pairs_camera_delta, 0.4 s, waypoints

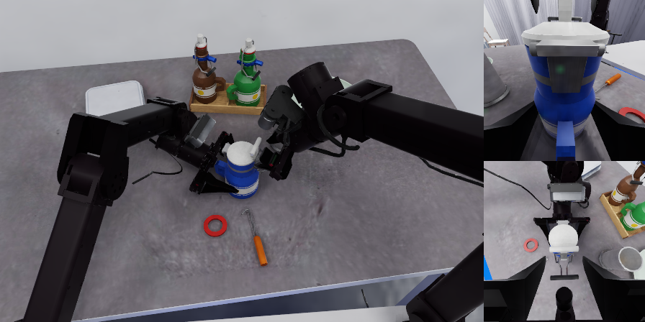R 47 -16 726, -54 28 79, 41 -74 54, 63. L -4 34 828, 89 46 1, -38 74 -56, 74. Camera 717, 0 -60 -80

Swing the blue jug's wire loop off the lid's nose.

R: position x=-5 y=-2 z=+0 rotation rx=-0.7 ry=+0.9 rz=-0.5 grip=+1 | L: position x=+0 y=+0 z=+0 grip=-41
